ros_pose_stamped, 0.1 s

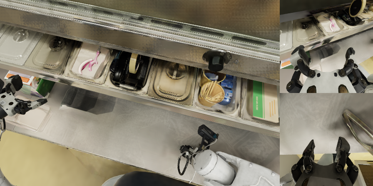R 326 -141 55, 30 17 -94, -32 -91 -27, 73. L 356 452 301, 89 -36 -29, -37 -93 1, 120. Camera 182 27 864, 41 11 -91, 26 -97 0
right_pose: {position: {x: 0.3260, y: -0.1410, z: 0.0551}, orientation: {x: -0.968, y: 0.181, z: -0.134, w: 0.113}}
right_gripper: {position: 0.0729}
left_pose: {position: {x: 0.3557, y: 0.4517, z: 0.3012}, orientation: {x: 0.788, y: -0.150, z: 0.586, w: 0.118}}
left_gripper: {position: 0.1202}

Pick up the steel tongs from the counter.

right_pose: {position: {x: 0.3199, y: -0.1548, z: 0.0552}, orientation: {x: -0.974, y: 0.143, z: -0.129, w: 0.117}}
right_gripper: {position: 0.0737}
